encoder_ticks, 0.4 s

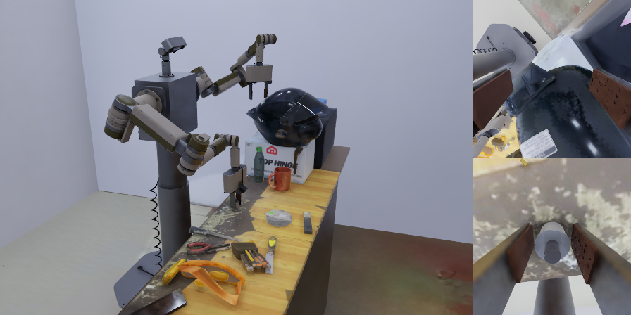R joints -27 80 -99 -117 -89 -79, 351 -65 22, 1 0 -100, -20 -98 0, 40. L joints -36 14 -110 68 -120 4, 289 470 406, -1 0 -100, 69 72 -1, 84. Camera 935 -1682 872, -32 88 -34, 94 34 0
1740,2955,922,712,1032,1144,40,1642,2204,802,2817,686,2096,84

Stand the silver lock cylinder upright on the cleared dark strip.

1777,2952,905,751,1026,1156,57,1642,2204,802,2817,686,2096,84
